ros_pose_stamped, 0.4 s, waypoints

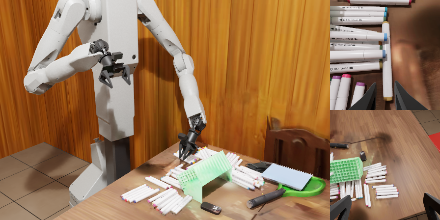R 439 -212 522, 78 1 -63, 0 -100 -2, 89. L 475 130 61, 15 -68 -72, -97 -22 1, 22. Base. Head 8 66. Camera 1685 -935 920, -74 58 -34, 62 79 0
right_pose: {position: {x: 0.4392, y: -0.2122, z: 0.5222}, orientation: {x: -0.902, y: 0.005, z: -0.431, w: 0.008}}
right_gripper: {position: 0.0893}
left_pose: {position: {x: 0.4753, y: 0.1297, z: 0.0606}, orientation: {x: 0.726, y: -0.576, z: 0.289, w: 0.239}}
left_gripper: {position: 0.0223}
base: {forward: 0.0000, left: 0.0000, turn_left: 0.000}
head: {pan: 0.143, tilt: 1.157}

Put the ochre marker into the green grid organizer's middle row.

right_pose: {position: {x: 0.4392, y: -0.2124, z: 0.5220}, orientation: {x: -0.902, y: 0.006, z: -0.431, w: 0.007}}
left_pose: {position: {x: 0.4743, y: 0.1272, z: 0.0507}, orientation: {x: 0.723, y: -0.585, z: 0.284, w: 0.232}}
left_gripper: {position: 0.0234}
head: {pan: 0.143, tilt: 1.159}
